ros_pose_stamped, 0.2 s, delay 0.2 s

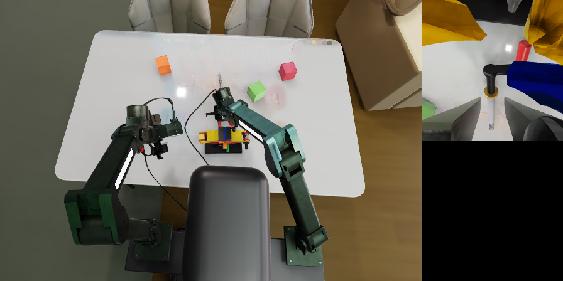R 511 9 42, 48 5 -88, -15 99 -3, 29. L 352 248 152, 37 -19 -91, 91 27 32, 63. Camera 46 49 949, 34 2 -94, 3 -100 -1
right_pose: {position: {x: 0.5107, y: 0.0088, z: 0.0423}, orientation: {x: -0.075, y: 0.966, z: 0.006, w: 0.248}}
right_gripper: {position: 0.0292}
left_pose: {position: {x: 0.3521, y: 0.2479, z: 0.1521}, orientation: {x: 0.602, y: 0.770, z: 0.043, w: 0.209}}
left_gripper: {position: 0.0632}

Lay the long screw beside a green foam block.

right_pose: {position: {x: 0.5138, y: 0.0085, z: 0.0242}, orientation: {x: -0.072, y: 0.967, z: 0.006, w: 0.246}}
right_gripper: {position: 0.0289}
left_pose: {position: {x: 0.3521, y: 0.2478, z: 0.1521}, orientation: {x: 0.602, y: 0.770, z: 0.043, w: 0.209}}
left_gripper: {position: 0.0635}
